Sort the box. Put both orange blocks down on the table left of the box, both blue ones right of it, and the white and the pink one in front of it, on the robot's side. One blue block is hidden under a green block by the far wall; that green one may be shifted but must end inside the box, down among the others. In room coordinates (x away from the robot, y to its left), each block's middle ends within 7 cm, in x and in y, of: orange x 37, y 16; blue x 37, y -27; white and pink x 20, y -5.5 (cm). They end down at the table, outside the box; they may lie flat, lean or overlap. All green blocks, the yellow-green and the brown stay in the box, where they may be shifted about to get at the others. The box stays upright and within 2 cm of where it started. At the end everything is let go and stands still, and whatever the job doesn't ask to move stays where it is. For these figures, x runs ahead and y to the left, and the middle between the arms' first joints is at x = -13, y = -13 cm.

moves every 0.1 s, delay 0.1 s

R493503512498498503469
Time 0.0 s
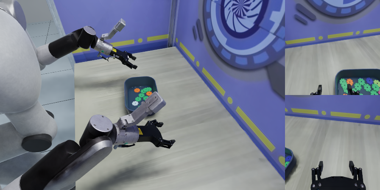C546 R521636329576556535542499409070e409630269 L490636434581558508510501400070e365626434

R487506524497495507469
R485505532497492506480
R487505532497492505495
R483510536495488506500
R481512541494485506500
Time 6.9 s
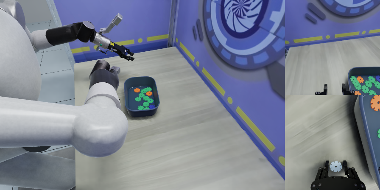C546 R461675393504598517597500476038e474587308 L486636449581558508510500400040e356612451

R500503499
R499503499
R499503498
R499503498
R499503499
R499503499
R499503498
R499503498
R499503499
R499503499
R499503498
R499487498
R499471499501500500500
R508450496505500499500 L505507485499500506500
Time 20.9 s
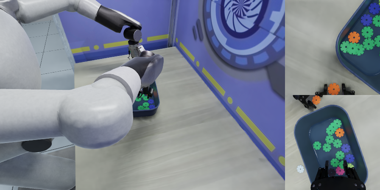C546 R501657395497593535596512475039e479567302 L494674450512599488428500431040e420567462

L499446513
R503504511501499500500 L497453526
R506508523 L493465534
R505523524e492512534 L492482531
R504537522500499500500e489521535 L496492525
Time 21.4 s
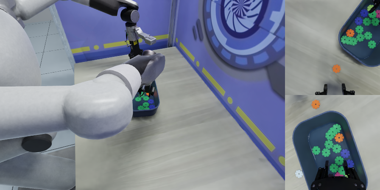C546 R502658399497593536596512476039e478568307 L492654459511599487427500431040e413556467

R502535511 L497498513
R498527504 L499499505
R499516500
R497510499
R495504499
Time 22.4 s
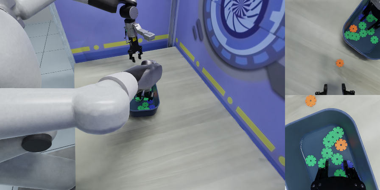C546 R502673405498593537597511477039e475578315 L491652465512599488428500431040e411555468

R488503498
R488503498
R488503497
R487503497
R492495499
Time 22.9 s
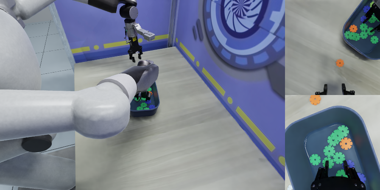C546 R498673405498593537597511477039e475578313 L491651465512599488428500431040e411555468

R497487500
R507488488496503497500
R515491475493507493500
R513495473493507494500
R511496477494506495500
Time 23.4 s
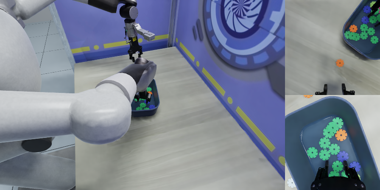C546 R500670398505596529596504471040e476577309 L491651465512599488428500431040e411555468

R506497488497504497500
R501497497
hold
hold
hold
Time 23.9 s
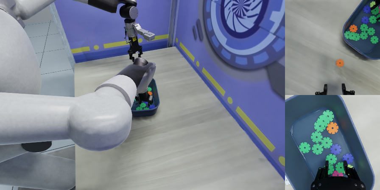C546 R502669393509597524594499466040e477576306 L491651465512599488428500431040e411555468

R504501513504501499500
R508502525507502498500
R506510522506502499500
R503516515504501499500
R501514506
R498508502
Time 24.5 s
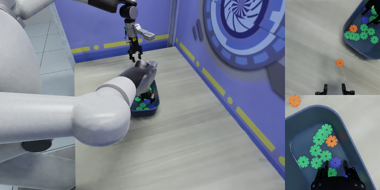C546 R505673401513594532593500464040e475580310 L491651465512599488428500431040e411555468

R501504502499504500500
R501502503500509500500
R499502502500506500489
R497503501500501501489
R498502500500500501492
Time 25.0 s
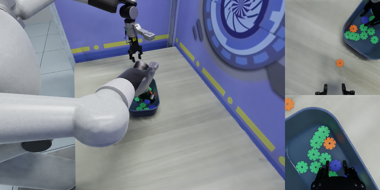C546 R506674402516594531590499456034e474582311 L491651465512599488428500431040e411555468

R498502501
R498488500
R498475500
R503468502501500499507
R505471502
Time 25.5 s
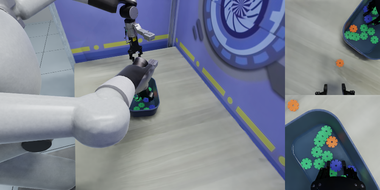C546 R504670402514594530590501457032e475581310 L491651465512599488428500431040e411555468

R503483501
R503493501e502492501
R501498500e501494502
R502498500
R501498501
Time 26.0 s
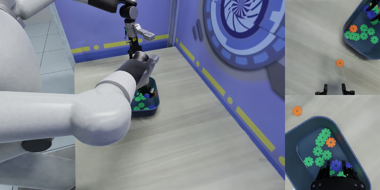C546 R505663402515594531590500456032e476576308 L491651465512599488428500431040e411555468

R501499501
R500499501
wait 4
R502486494
R504471487
R515469464 L502499486499495501500
R521475444 L504499471498489501500
R525489431 L507499452497485502500
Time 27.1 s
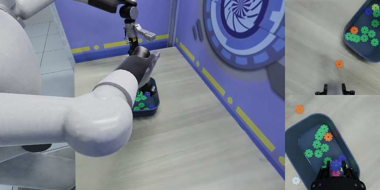C546 R507654393514594531591500457032e478571299 L491651462512599488433500426040e411556468

R524498429e497484442 L507500442497481503500
R523511429e493489448 L507500445497484502500
R524517431 L504501454496487501500
R515536449 L503502464497489501500
R509550467 L502502469498492501500
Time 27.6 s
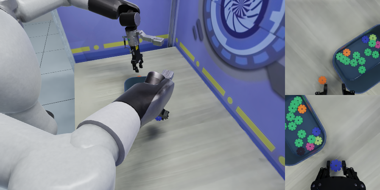C546 R518657360516593532590499457032e476567274 L494650438514598488458495409040e414562467

R501548483 L502501471498493501500e508504495
R500536492 L502500474498493501500e509499495
R498520499499500501514 L503500476499492501500
R497511497499500501509e498510500 L503500474498491500500
R499504498e498507497 L504504466498490500500
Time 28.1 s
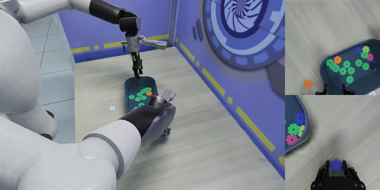C546 R519674354515594531590500457038e475573273 L495651425514598487474491404040e418566464

R499502498 L504508462498488501500e518493488
R499502498 L502515471498492501500e515497489
R500502498 L502518485500496500500
R500502498 L499513493
R499502497 L498505497
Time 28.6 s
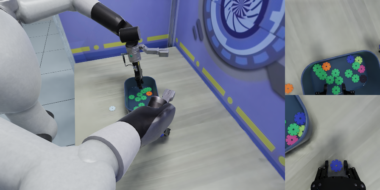C546 R519674354515594531590500457041e475574273 L497656412516598486489488401040e424566459

R499502498
R499502498
R499502498
R499502498
R499502498
R499502498
R499502498
R499502498
R499502498
R499502498
R499502498
R499488498 L513503498
R499473498 L525506496500498500500
R503453502 L529522495
R505442504 L526537495500498500500
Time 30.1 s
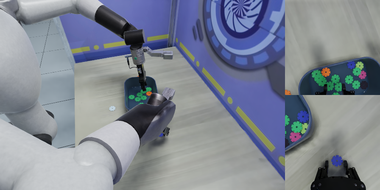C546 R518671352514595530590501457041e474573271 L501658411516598487491488401040e427567456

R505452504 L512536496
R505465504 L504527498
R502482503 L500517501
R502491503 L498510500
R501496502 L499505497
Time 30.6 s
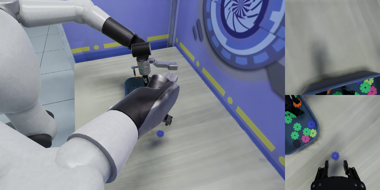C546 R519652353514594530590500457041e473565267 L508672409516598486492488401040e433575448

R501496502 L499504494
R501497502e501490502 L498504492
R501497502e501488503 L497503491
R502497501 L497503489
R500499501 L497504488
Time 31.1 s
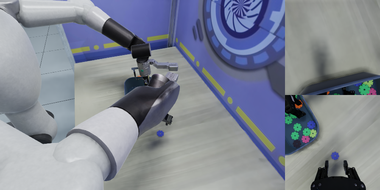C546 R519652353515594531590500456041e474563268 L509672408517598488493489401040e433576447

L497504488
L496503489
L496503489
Re501491503 L496504489
Re501490503 L498496492
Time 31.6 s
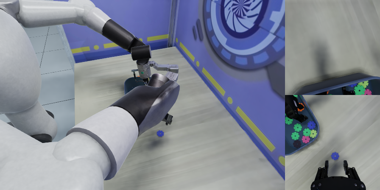C546 R519652353515594531590500456041e474562268 L509672404517598488493489401040e434576446

L499487495
L493488504502500498500
L487493513504499495500
L476498517506499495500
L472497521507500494500
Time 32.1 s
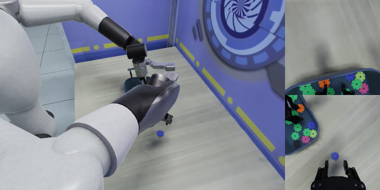C546 R519651353515594531590500457041e474560269 L504669405520597491493492401040e431574450

L477497517505500495500e475503523
Re501493503 L483498513504500496500e480506516
Re500493502 L491500504
L497500502
hold
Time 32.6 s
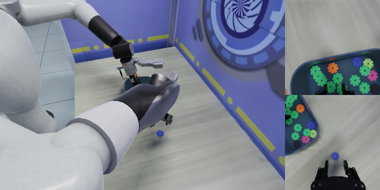C546 R519651353515594531590500457041e474558269 L496668411527596498492500400040e422575459

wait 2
L510499500
L519499500500499500500
L529502499500499501500
L535505498
L525509498
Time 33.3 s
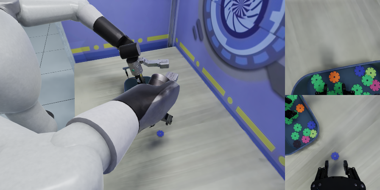C546 R519652353515594531590500457041e474558269 L504669411526596498493500400040e427576454

L510514498
L501513499
L499509500
L499504500501500501489
L499503500501500501489
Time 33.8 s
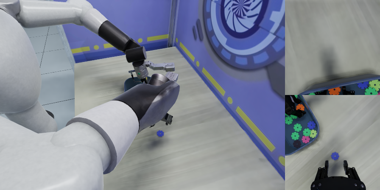C546 R519652353515594531590500457041e474558269 L509673411527596498493499400040e431578449

L499503501501500501493e498506500
L498502502e498505501
L498489501
L498476501
L503469501
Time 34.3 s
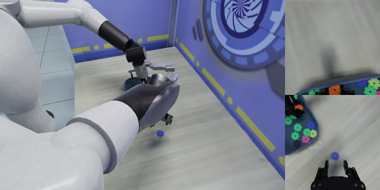C546 R519652353515594531590500457041e474558269 L508671410525597499493500400032e431578449

L504471501
L503483501
L503493500
hold
hold
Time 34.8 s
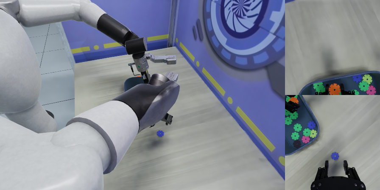C546 R519652353515594531590500457041e474558269 L509663411525597499493500400032e430574451

hold
hold
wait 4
R494494511501504501500 L498486508
R488489521501507502500 L497471515
R482492534501510502500 L496469540
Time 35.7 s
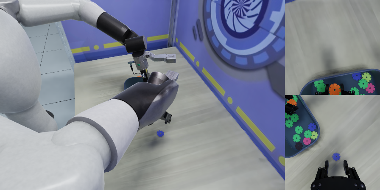C546 R518650356515594531588501452041e475559271 L508659412525597499493500400032e428573453

R478497541502514503500 L492476560
R471502551503516504500 L488489573
R469504555503517504500 L488497573
R468515554503516503500 L487509571
R471525550503516503500e500542540 L487518568
